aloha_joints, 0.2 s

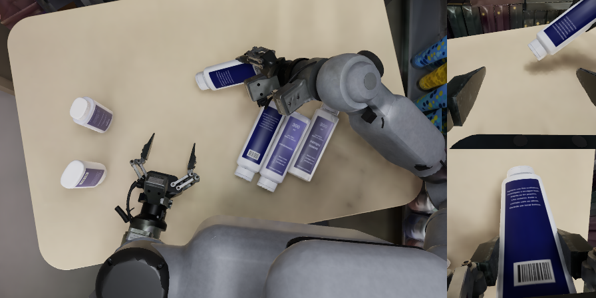R joints -25 66 -16 118 -36 -23 -81, 391 95 114, 22 55 -81, 70 49 52, 55. L joints 148 -71 -37 -139 -10 -25 -4, 221 228 119, 96 -12 -27, -12 -99 0, 88. Camera 146 117 1045, 7 0 -100, 11 -99 0
[2.577, -1.237, -0.651, -2.418, -0.175, -0.440, -0.067, 1.00, -0.444, 1.146, -0.274, 2.054, -0.628, -0.397, -1.420, 0.63]

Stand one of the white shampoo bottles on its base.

[2.577, -1.237, -0.651, -2.418, -0.175, -0.440, -0.067, 1.00, -0.237, 1.188, -0.399, 1.959, -0.647, -0.306, -1.478, 0.16]
